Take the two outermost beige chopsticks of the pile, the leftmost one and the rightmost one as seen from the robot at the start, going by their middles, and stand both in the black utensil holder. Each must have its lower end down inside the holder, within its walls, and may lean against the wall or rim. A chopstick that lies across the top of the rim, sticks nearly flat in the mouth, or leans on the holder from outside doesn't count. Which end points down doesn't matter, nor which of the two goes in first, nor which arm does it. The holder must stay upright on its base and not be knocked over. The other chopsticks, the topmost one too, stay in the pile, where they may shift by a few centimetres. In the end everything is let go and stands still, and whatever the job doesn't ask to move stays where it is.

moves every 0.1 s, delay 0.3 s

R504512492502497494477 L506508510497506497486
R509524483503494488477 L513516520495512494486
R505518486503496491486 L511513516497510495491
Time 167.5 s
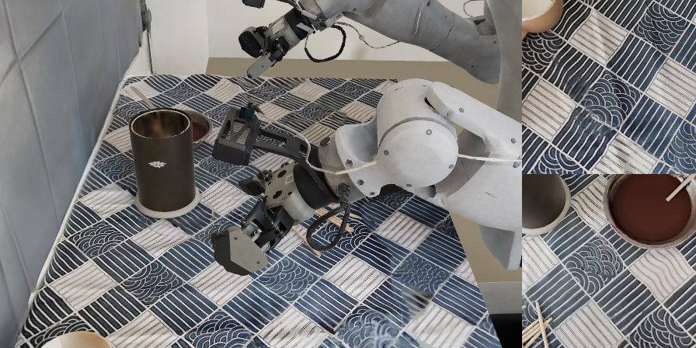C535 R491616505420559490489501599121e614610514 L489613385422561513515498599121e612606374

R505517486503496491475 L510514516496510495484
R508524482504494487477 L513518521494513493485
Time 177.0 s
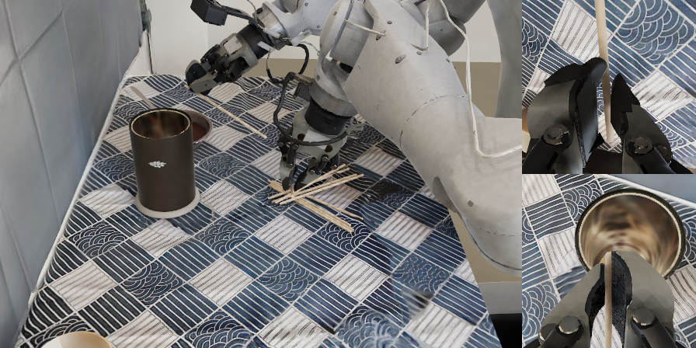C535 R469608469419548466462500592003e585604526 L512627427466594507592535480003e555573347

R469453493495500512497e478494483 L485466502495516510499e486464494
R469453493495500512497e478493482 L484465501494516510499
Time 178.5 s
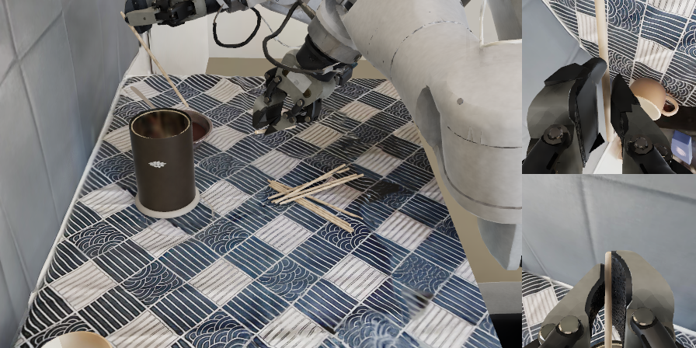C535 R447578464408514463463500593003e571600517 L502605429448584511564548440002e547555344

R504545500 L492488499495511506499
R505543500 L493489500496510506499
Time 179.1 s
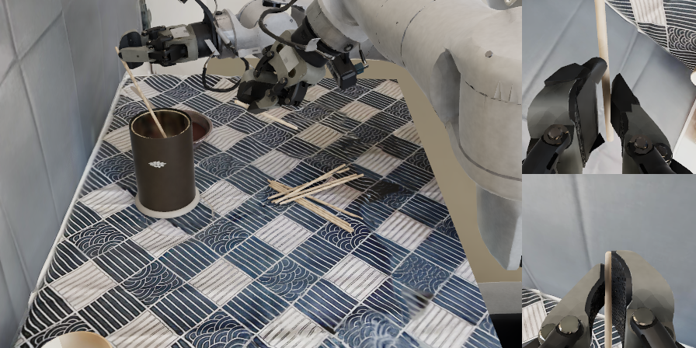C535 R444594463407504463463500593003e576603515 L497597430440577519537549421002e547546340

R505537501 L491487500495512508499
R505530500 L491486500494513508499
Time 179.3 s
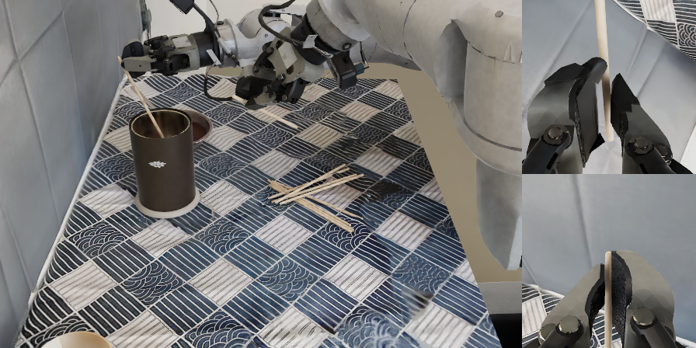C535 R445598464407504463463500593003e577603515 L496595430438576521531548418002e547541339

R504520499 L493490498496508505499
R503517499 L493489499496508505499e504472497
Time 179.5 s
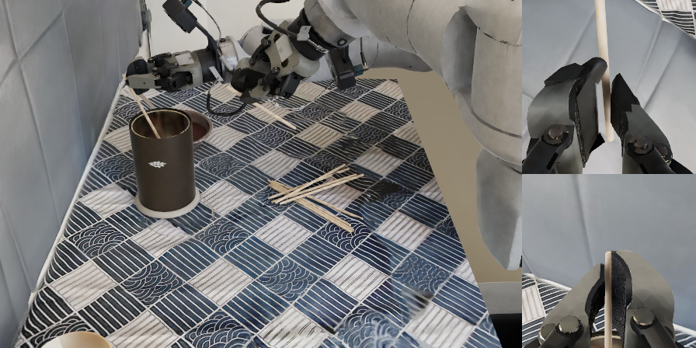C535 R445605464407504463463499593003e578604515 L494593430437573524522547414002e548538338

R503516499 L493489500496510506499e505467498
R503517499 L491488498496510507499
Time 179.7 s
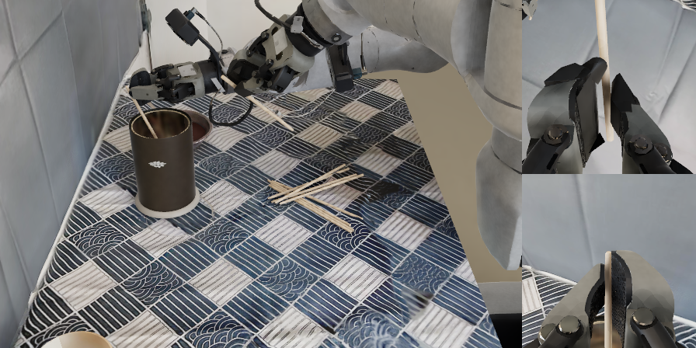C535 R446610464407505463463499593003e579604515 L493590430435571527512545411002e549533337

R503511498 L495494497497505504499
R502506498500499499521 L496495498498503503499
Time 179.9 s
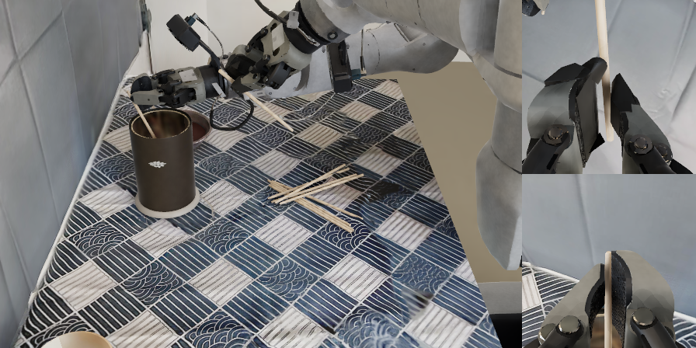C535 R446612465407504463463499593003e579605515 L492588431435570530504543410002e549529337

R501504498500499500521 L497494500498505503499e503476503
R501503500500500500515 L496494499497506503499e504472504
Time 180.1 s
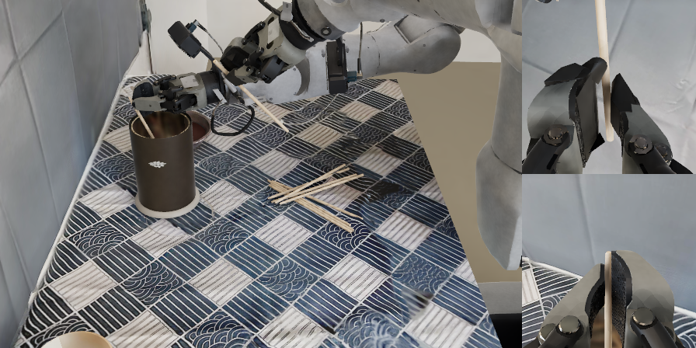C535 R446615465407505463463499593003e580605514 L490586431434568533497541409002e551524336

R501502499 L494493497496505504499
R501502499 L494493499497505504499
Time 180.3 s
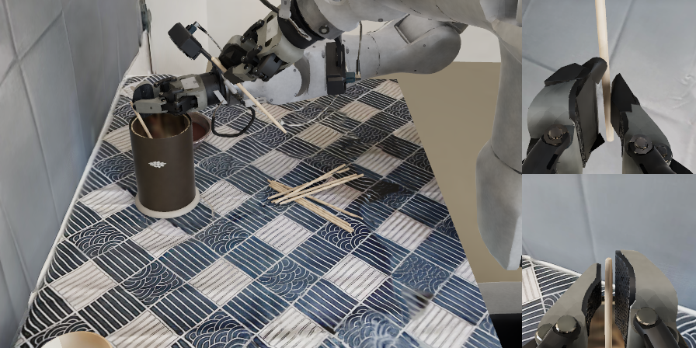C535 R447615464407505463463500593014e580605514 L490585431434567534493540409002e551522336

R501503499 L496495500498504503499
R501502500 L497497498e502489502
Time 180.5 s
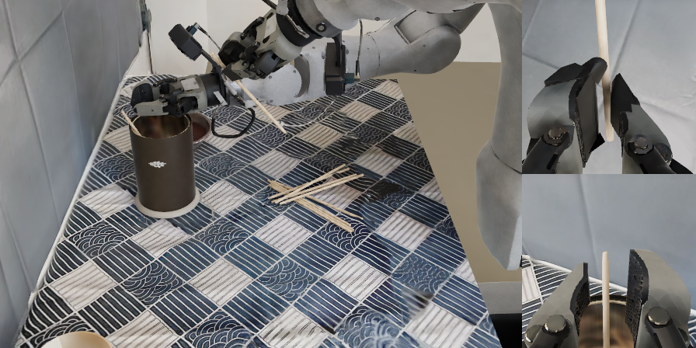C535 R447616464407505463463500593023e580605514 L489584431434566536488538408002e552517337

L498499498e501491502
L498499499
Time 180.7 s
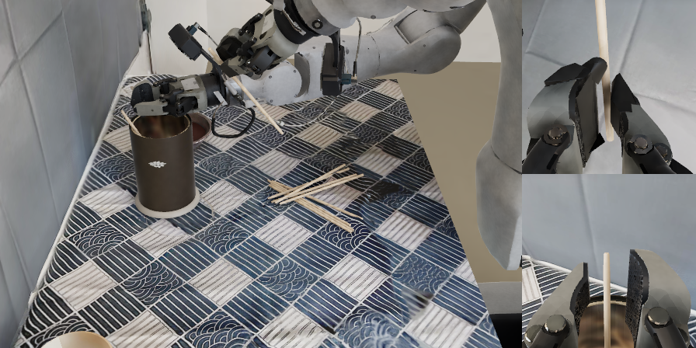C535 R447616464407505463463500593023e580605514 L489583431434565537483536408002e552515337

hold
hold
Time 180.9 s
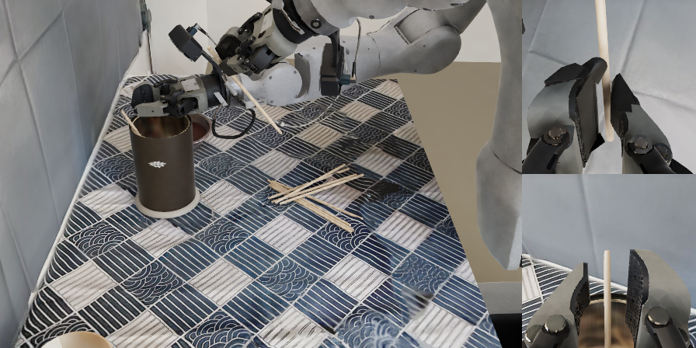C535 R447616464407505463462500593023e580605514 L489583431434565538483535408002e553514337

hold
hold
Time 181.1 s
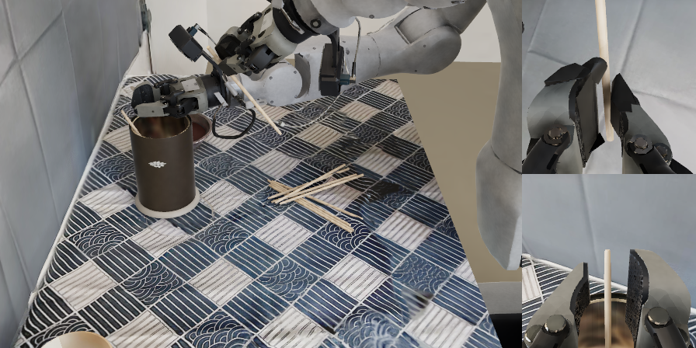C535 R447616464407505463462500593023e580605514 L488582431433565537483535408002e553513338

hold
R511495505 L490500511498504502499
R523490510 L480499522497509505499
R528489514 L475499526496511506499
R527490517500500500513 L475500524496510506499
R526489520500500500513 L475499525496510506499
